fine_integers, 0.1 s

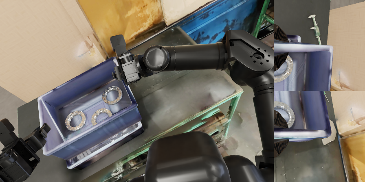R 527 142 252, 56 32 -77, 22 -95 -23, 20. L 361 490 274, 77 15 -62, 25 -96 8, 19. Camera -3 -1 875, 56 12 -82, -16 -95 -25
52735,14172,25221,-26987,-1974,-8838,2045,36088,49047,27445,-27575,-4089,-13596,1905

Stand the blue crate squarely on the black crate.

52187,14899,24728,-26985,-2092,-8702,0,35771,49523,26983,-27527,-3858,-13392,0
